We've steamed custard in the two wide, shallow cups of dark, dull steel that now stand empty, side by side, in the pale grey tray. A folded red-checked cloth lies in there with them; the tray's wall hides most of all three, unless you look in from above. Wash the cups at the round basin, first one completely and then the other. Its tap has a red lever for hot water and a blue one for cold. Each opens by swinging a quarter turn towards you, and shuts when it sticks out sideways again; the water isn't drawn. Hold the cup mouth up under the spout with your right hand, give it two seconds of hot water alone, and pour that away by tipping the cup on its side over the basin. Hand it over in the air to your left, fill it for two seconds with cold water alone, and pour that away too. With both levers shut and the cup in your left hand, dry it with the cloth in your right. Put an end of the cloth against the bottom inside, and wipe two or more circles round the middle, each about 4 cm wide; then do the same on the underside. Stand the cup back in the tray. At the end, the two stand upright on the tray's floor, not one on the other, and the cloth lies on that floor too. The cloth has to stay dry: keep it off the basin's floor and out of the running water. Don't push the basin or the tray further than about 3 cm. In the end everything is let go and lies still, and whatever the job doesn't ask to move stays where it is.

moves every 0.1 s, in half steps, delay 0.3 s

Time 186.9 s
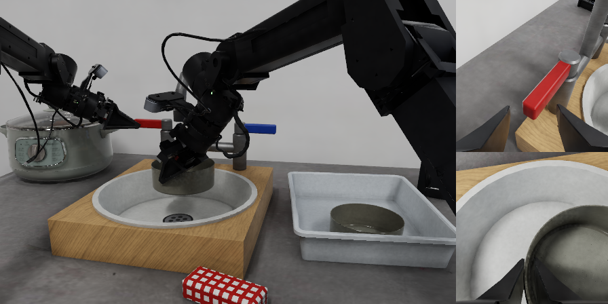C515 R472556407443578524540501592008 L450543461583544535539499408039

L509500480502490502500
L498494476504488501500
L502492465502486500500
L507492460502486498500
L513492457502484498500
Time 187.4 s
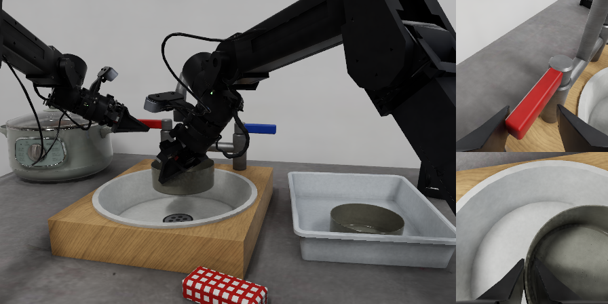C515 R472556407443578524540501592008 L454545458581545537542499409040

L518492454502484500500
L525492457502482500500
L530490462502482498500
L531490470502484498500
L534490474502486498500
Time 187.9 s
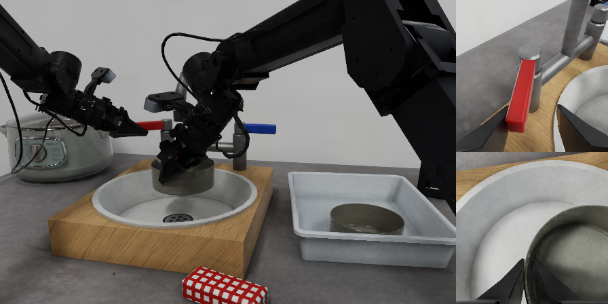C515 R472556407443578524540501592008 L455545448575545548554499416040

L537490477502488498500
L537490479501488496500
L530490485503492495500
L523490490504494497500
L506490501
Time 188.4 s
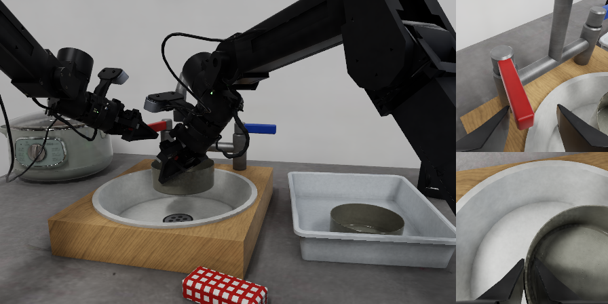C515 R472556407443578524540501592008 L461545442568546557565500424040

L495490509
L492490514504504497500
L492490514
L492492510
L493494505
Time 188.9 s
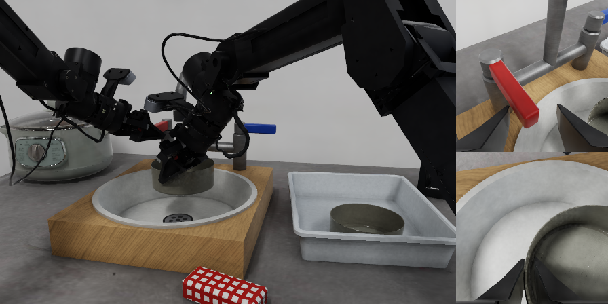C515 R472556407443578524540501592008 L464545441567545559567499426040

L497494505
L497494505
L494494503
L494494503
L496494503
L496494503
L496494503
L494494503
L496494503
L496494503
L496494503
L496494503
L496494503
L497496505
L496496503
hold
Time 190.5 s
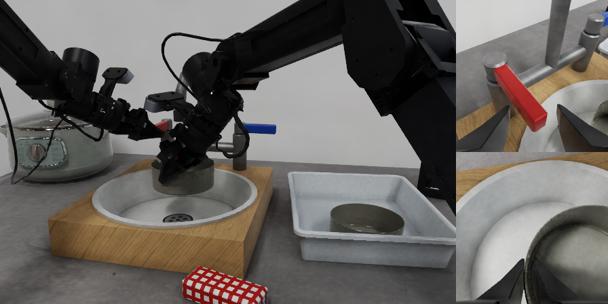C515 R472556407443578524540501592008 L464544442568544558566498425040

hold
L496500503
L496500503
L499500504
L499500506
L500500510
L500502512
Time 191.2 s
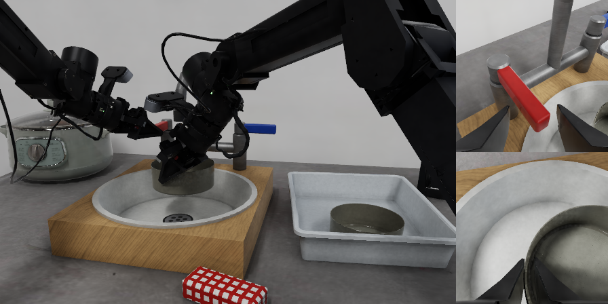C515 R472556407443578524540501592008 L463544442568544559566499425040

L500502510
L499502508
L495504509
L490504510498502500500
L476504512498506500500
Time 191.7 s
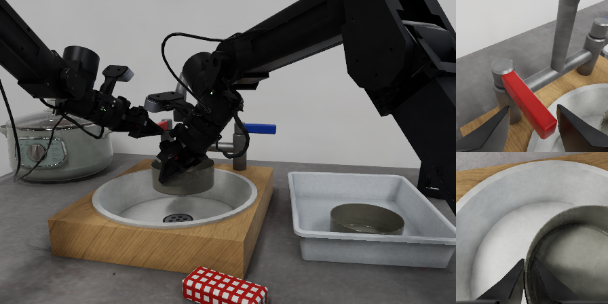C515 R472556407443578524540501592008 L463543444568544559566500425040

L460504517498508502500
L450504525500510502500
L449504531501510504500
L454504536501512504500
L460504537501516504500
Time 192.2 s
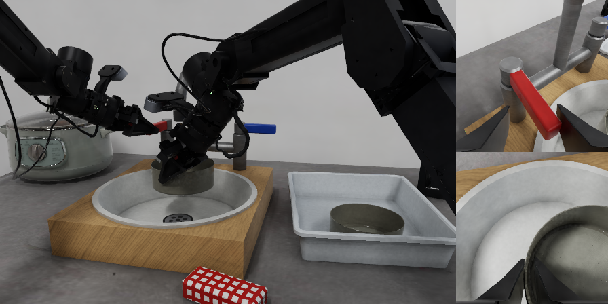C515 R472556407443578524540501592008 L460543446572544554561498421040

L471504533500516502500
L479506532500516502500
L485506533500514502500
L490506534500512502500
L495506529498512502500
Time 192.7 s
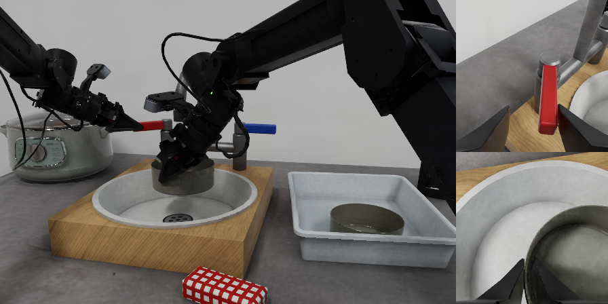C515 R472556407443578524540501592008 L451543454578544545551499414040

L499508527498512500500
R497496494495504507493 L501508520498508500500
R492492489490508514493 L503508516
R487480482481514530493 L502508514
R484468480476520539493 L502508514
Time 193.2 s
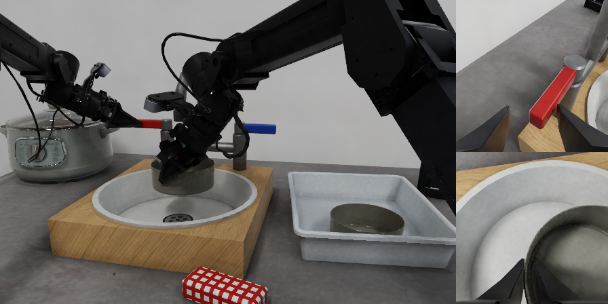C515 R472556407443578524540502592008 L450543462582544537542499409040

R485460484469524546493 L491506506
R488458488466526551493 L480506499
R493458493464524551493 L458506491
R493456497462524551493 L436506483
R496456501462522551493 L446504481
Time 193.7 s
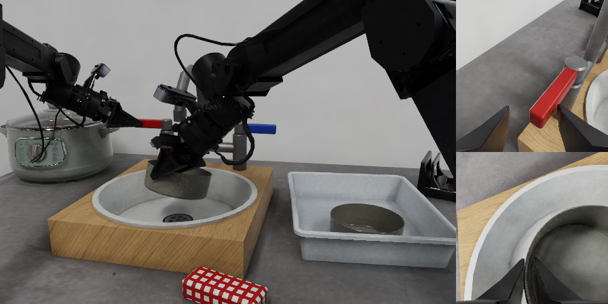C515 R470553402428566519549530582008 L450543462583543535540498408040

R500456502462522551493 L466502481
R505456505462520551493 L491502485497504496500
R508456509462520549493 L502500489497504496500
R510458510464518549493 L505500493
R512460512464516549493 L505500493
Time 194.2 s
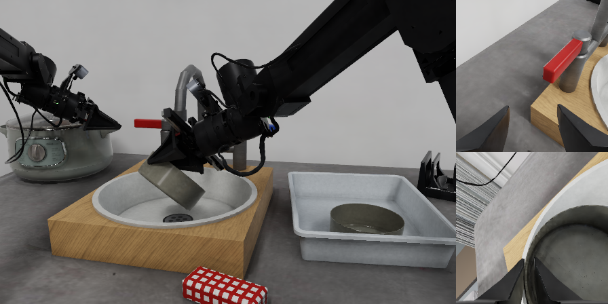C515 R469546400410541518543570556008 L438544461581545538542500409040

R515462514465516547493 L503500495
R515470516465516547493 L503500495
R517480515461516545493 L503500495
R521482517459516548493 L503500495
R521480519463516545493 L503500495
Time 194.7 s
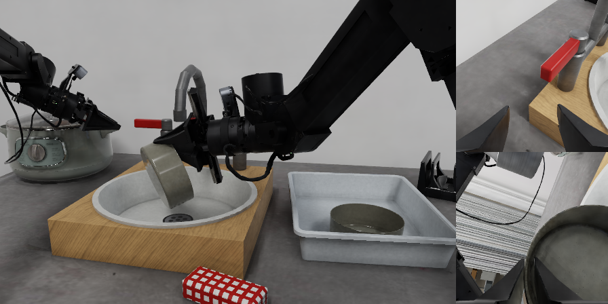C515 R471539402403512523518595526008 L438544460581545538542500409040

R521482519467514542493 L503500495
R519488515474512535493 L503498495
R517492513478510528493 L503498495
R512496510487508517493 L503500495
R509498507495506507493 L503500495
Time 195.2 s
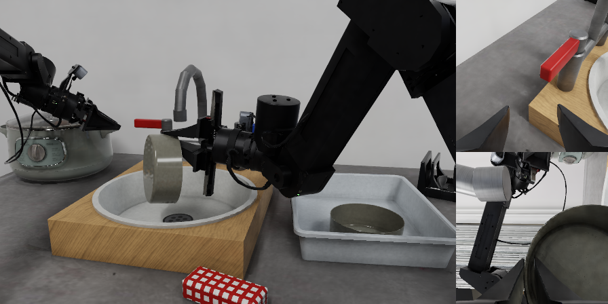C515 R474536404406489532487599497008 L438544460581545537542500409040

R505500505 L503498495
R505502505 L503498495
R505502505 L503500495
R505502505 L503500495
R505502505 L503498495
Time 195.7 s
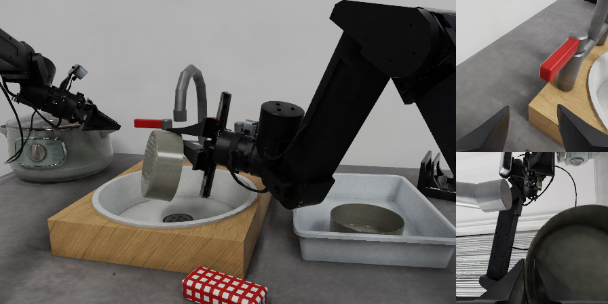C515 R475535405408483536478597490008 L438544460581545537542500409040

R505502505 L503498495
R505502503 L503500495
R502502502 L503500495
L503498495
L503498495
L503498495
L503500495
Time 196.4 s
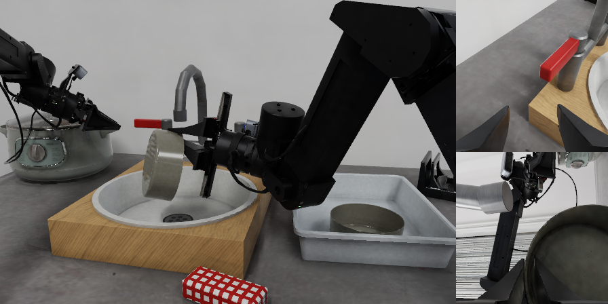C515 R476535405409483537478597490008 L438544460581545537542500409040

L503500495
L504500497
hold
hold
hold
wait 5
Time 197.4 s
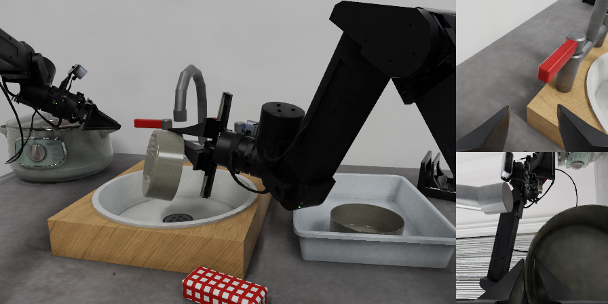C515 R476535405409483537478597491008 L439543460582544537541500409040

R505498495507500493493
R508496488515498483493
R512490476527496471493 L508494476498504502488
R514484465538494463493 L517488455499508504488
R515490459543492456493 L533474421498512511494
R517498458545490454493 L542466399498514514500
R517504458545488454493 L550464388499518516500
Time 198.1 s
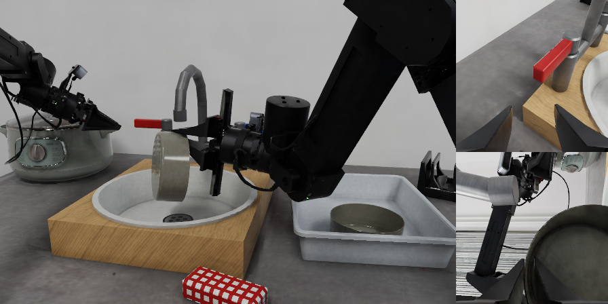C515 R478534403407490536490599502008 L440543457582545535540498408033

R517506458543486454493 L553468383499518516500
R517510458541484454493 L557472383497518519500
R519510458539482455493 L560470386497518519500
R521510460539480457493 L566470391495520519500
R523510459541478456493 L573472392495520519500
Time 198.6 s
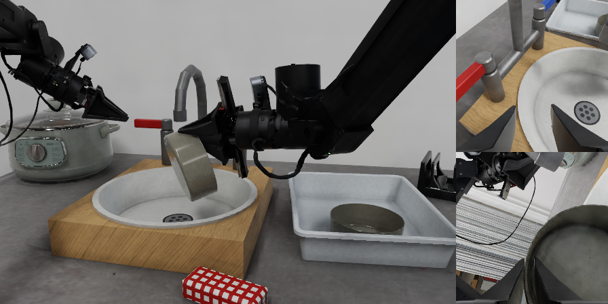C515 R482533394405513529523591535008 L452534433582553523527500404029

R525512459541476454493 L584476400495520519500
R527514459541476452493 L590476411496518521500
R529516458541474452493 L602480432494516521500
R529518458539470453493 L609482449495516519500
R534518460536468451493 L616498464495514519500
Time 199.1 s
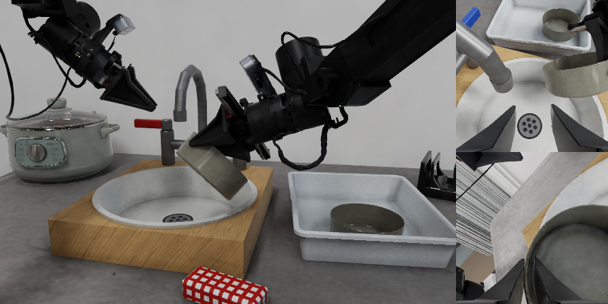C515 R488536386410538522543564564008 L471526407577564506508501400029

R536516459536468451493 L617516474493512519500
R536514463533470454493 L598538491494508515500
R533512468529470458493 L576554507498504513500
R528508475521476468493 L544550519499500508500
R521504478514482477493 L526538522
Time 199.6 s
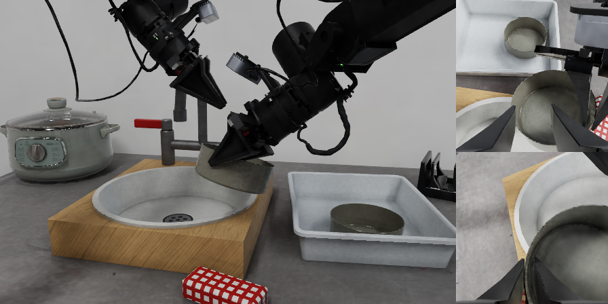C515 R496541379426565519543524587008 L500524396567573492491498400029

R510496486508488488493 L509516517
R502490489503494495493 L504504510
R499490492 L499498506
R497490492 L499500504
R497490492 L499500504
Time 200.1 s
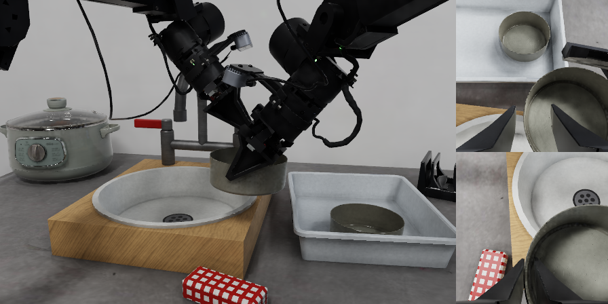C515 R501544375439577519533503594008 L509533398564576489489495401029

R497488492 L499500504
R497490492 L499500504
R497490492 L499500504
R497490492 L499500504
R497490492 L499500504
R497490492
R497490492
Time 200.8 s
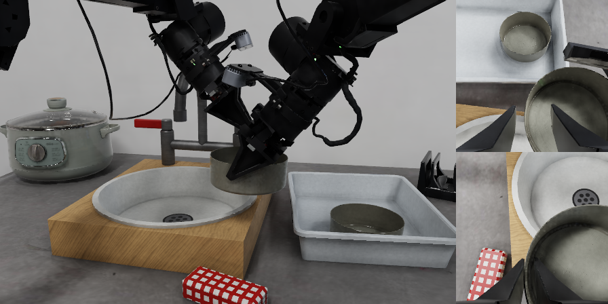C515 R501544375439577519533503594008 L509533399564576490489496401029

R495492495
R495496497
R497498496
hold
hold
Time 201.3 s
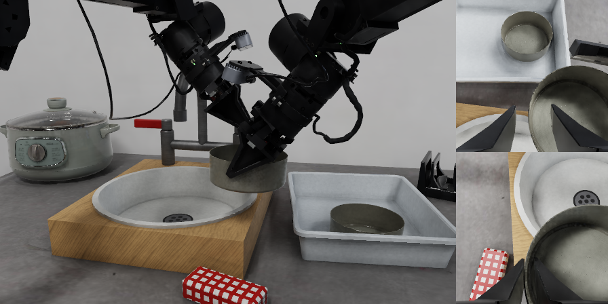C515 R501543375439577519532502595008 L509533399564576490490496401029

hold
hold
hold
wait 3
L504516499
L510530500
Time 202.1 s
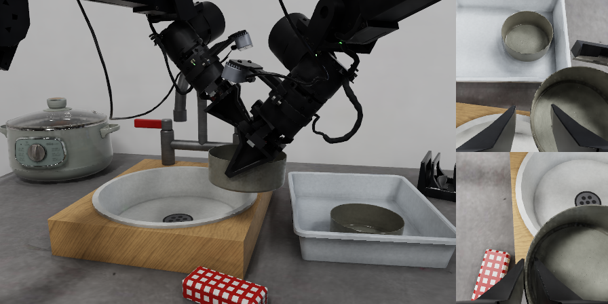C515 R501543374438577518532503595008 L509534399564576490490496401029

L514542500502500498500
L514544500
L510538500
L508530501
L506516499
L504504497
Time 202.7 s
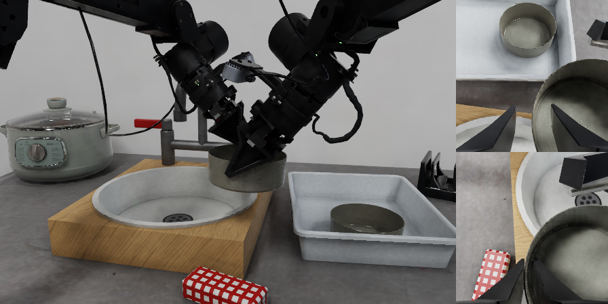C515 R500543374438576518532503595008 L511542399564576491490496401029

L502500498500500500471
L502502498500500500471
L499502504502500502484
L495504507502500502492
L495504507502500502492
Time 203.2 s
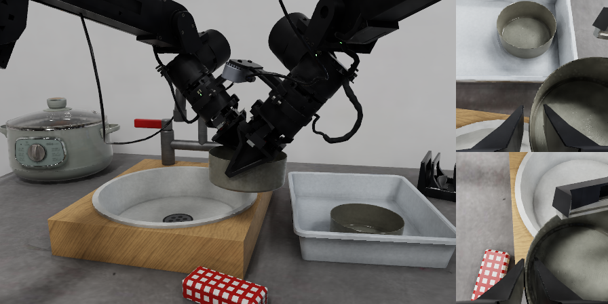C515 R501543374438576519532503595008 L512544398565575490490496401013

L497504507502500502492
R500500498500498500517 L495504507
R500500498500498500517 L495504507
R500500500500500500513 L497502507
R503502504
R509490503 L504500497
R513476502 L504498497
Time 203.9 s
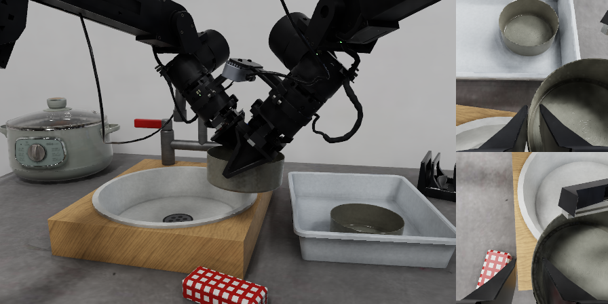C515 R500542374437576518531504595023 L511545399564576491491497401009

R520462499 L504498497
R526458496 L504498497
R545448513500506502500 L494500491502494498492
R560440530503510506500 L485502486503488495492
R558458577511518514500 L469500483507474493492
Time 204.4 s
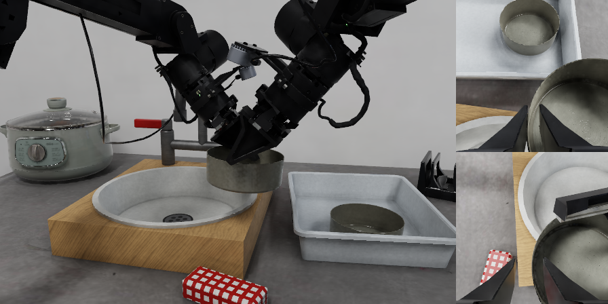C515 R502536374437575518531503595024 L511545399564576491491497400009

R546482614516524524500 L458496483510466490492
R539506641519528527517 L439498488512452488492
R538510648521530529517 L428500496512442488492
R543520645521532529509 L413502523510436488492
R550528639522532531500 L404502543510434490492
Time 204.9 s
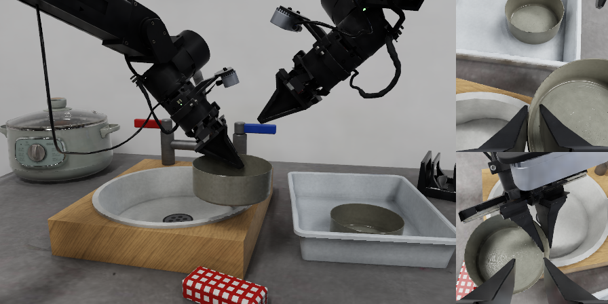C515 R514526389431565532543500590027 L503547394566575506507501400009

R559538630521532529500 L402506580503440493492
R566542623521530529500 L410508603497448496492
R550542611519526525500 L423514617494458499492
R534542604516522522500 L434516621492468501492
R509528578510516512500 L456524609494476501492
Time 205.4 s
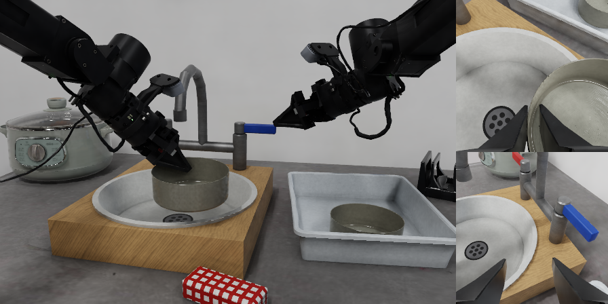C515 R525533421430542557563499578040 L481550402558572539553504415009

R498516557505512507500 L472532594494482499492
R498508533503508504500 L493528564498492498492
R501510516 L502518546
R506512511 L508502525
R506510509 L508494513
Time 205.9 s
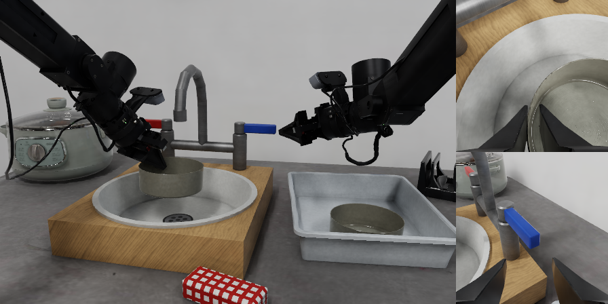C515 R529540438432528568571501571040 L468558426546576546571500429009

R508512509 L505490507
R508512509498506498500 L505490505
R508512509 L505492505
R508512509498506498500 L505492505
R507514507498506498500 L505492505
R507514507498506498500 L505492505
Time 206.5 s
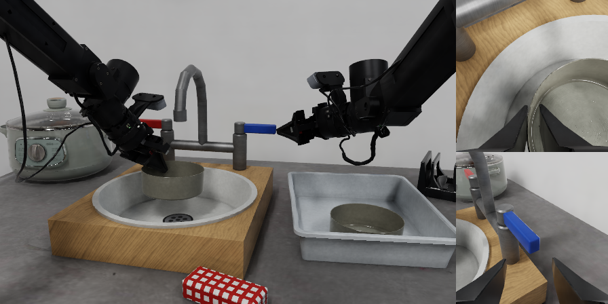C515 R529540439432527568571501571040 L468560430546576546571500430009

R508514509498506500500 L505492505
R508514509498506500500 L505492505
R507512507498506498500 L505492505
R507514507 L503494506
R507514507498506498500 L503496504
R507512507498506500500
R507514507498506500500
R507512507
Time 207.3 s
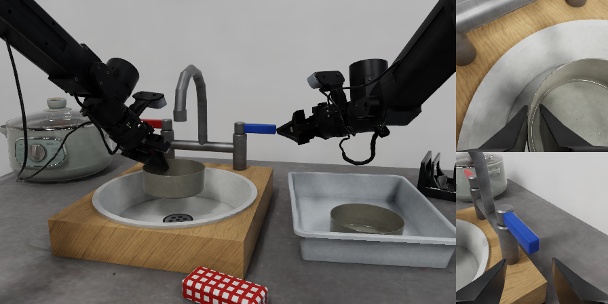C515 R529540439432527568571501571040 L468559431547575547571500430009

R507512507
R507512507
R507512507
R508512509
R505512507
R503508504
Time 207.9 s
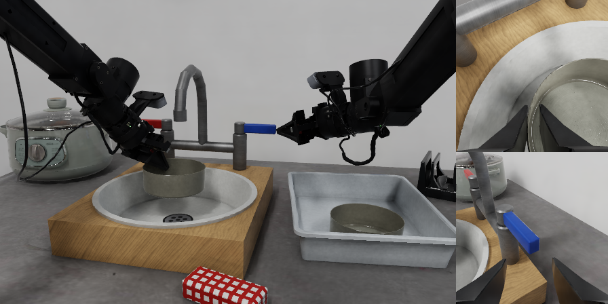C515 R529540439432527568571501570040 L468559431547575547571500430009

R503504504
R503504504
R503504504
R490504514
R480504524
R466504528
R464506527
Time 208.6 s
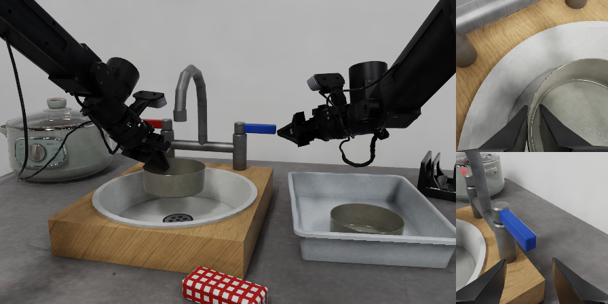C515 R529541440433527569572501569040 L469559431547575547571500430009

R470508524
R475508521
R475506508
R473506497498504498500
R475506482498508498500
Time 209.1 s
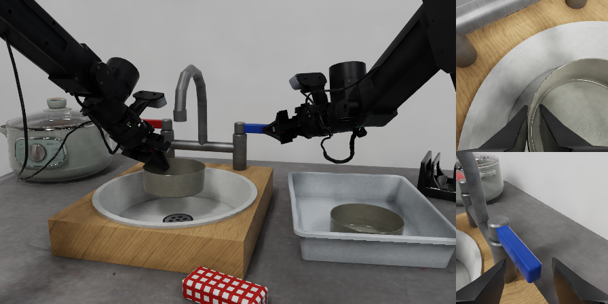C515 R522541446433527569572501569040 L469559431547575547571500430009

R481502473498512500500
R476492466500514502500
R467492459502514502500
R456492457502516502500
R450490458502516502500
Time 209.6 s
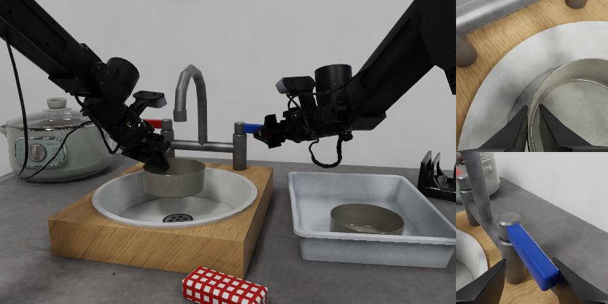C515 R518543443439530573577501564040 L469559431547575547571500430009

R449490466503516504500
R453490474503516504500
R456490479503516504500
R452490482501516504500
R453490488501514504500
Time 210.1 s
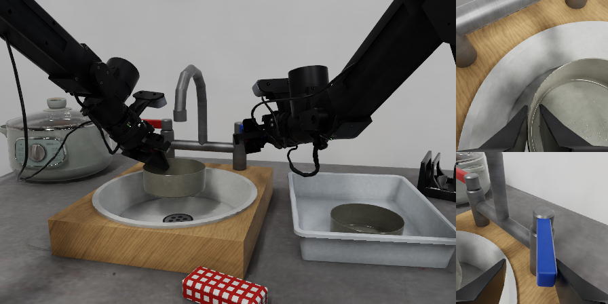C515 R511543435452530582586500551040 L469559431547575547571500430009

R456490491500512502500
R463490496502506502500
R469492499502504502500
R487492504503498504500
R503494508
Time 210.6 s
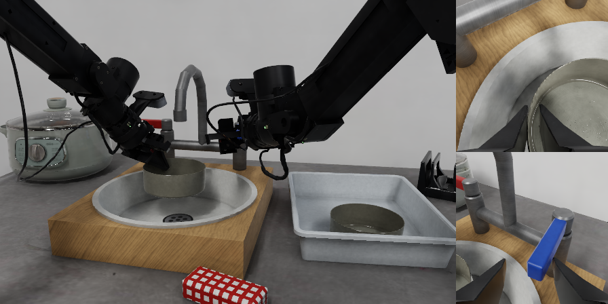C515 R503543433465530589593499537041 L469559431547575547571500430009

R510494508502494502500
R514494512
R508496509
R503498504
hold
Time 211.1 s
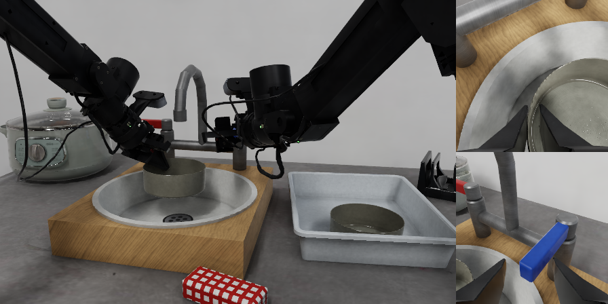C515 R503542434464529589593500537041 L469559431547575547571500430009

hold
hold
R500504500
hold
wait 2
R500502502
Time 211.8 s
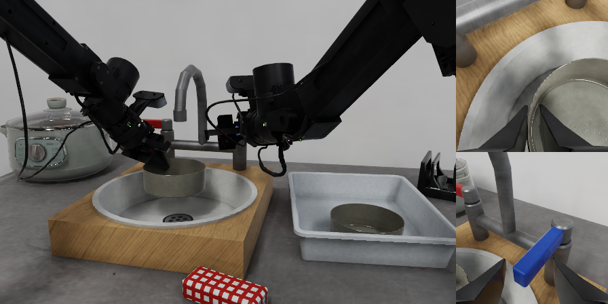C515 R504541434464528589593500537041 L469559431547575547571500430009

R501502504
R501500506
R503498508
R506498509
R506500509
R506500509
R509500507
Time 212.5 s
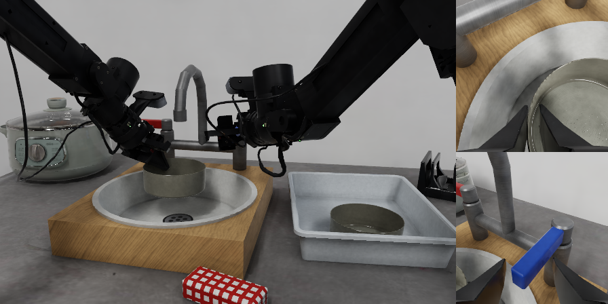C515 R504542435464528589593500538041 L469559431547575547571500430009

R513498504500496500500
R527498501500490500500
R541500501500488500500
R556498505500488498500
R565496513502488498500
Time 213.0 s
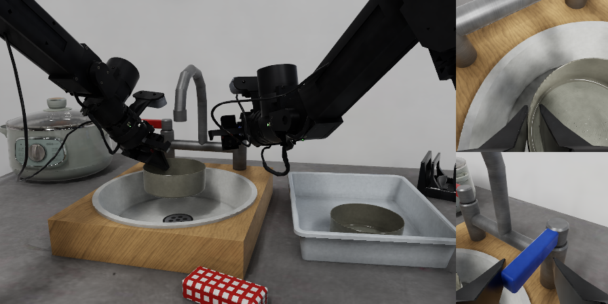C515 R505542436461529588591501541041 L469559431547575547571500430009

R571494522502488498500
R572494526502488498500
R553494527504486497500
R537494526502484500500
R529496527502484500500
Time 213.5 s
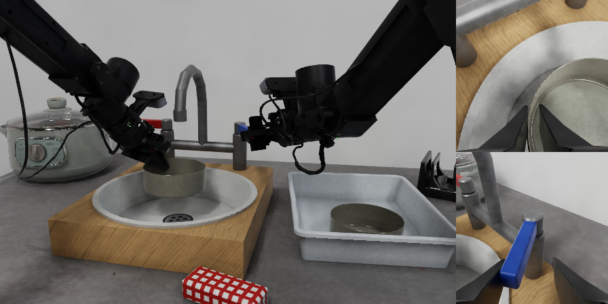C515 R515543438448529580584502554041 L469559431547575547571500430009

R532496531502488498500
R526496534504490497500
R520496531502490498500
R515496526 L495494493509500505492
R510498521 L487488486518502509492
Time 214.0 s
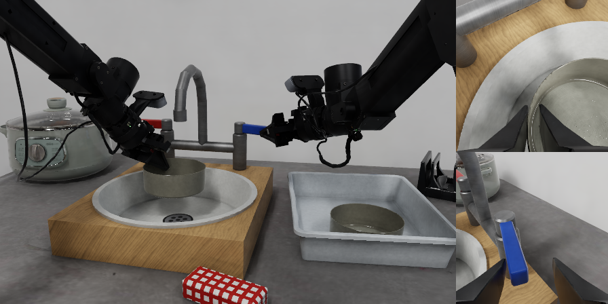C515 R522542443436528571575503566041 L469559431547575547571500430009

R509498517 L482476477532506521492
R509496515 L479466471543508527492
R513498504504506497500 L484460468552510534492
R519498491504506497500 L489458469555510537492
R536498472502506498500 L495456468555510539492
